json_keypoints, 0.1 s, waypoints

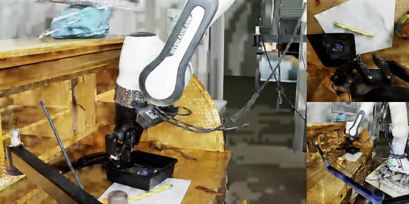R 571 95 104, 23 -2 -97, -6 100 -3, 39. Camera -77 824 468, 58 -79 -21, -80 -59 0
{"arm": {"points": [543.4, 97.2, 220.8, 572.7, 65.4, 105.0, 569.4, 124.3, 103.1]}}

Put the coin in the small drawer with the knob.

{"arm": {"points": [568.7, 124.3, 199.1, 596.5, 94.3, 82.5, 594.8, 152.7, 81.7]}}
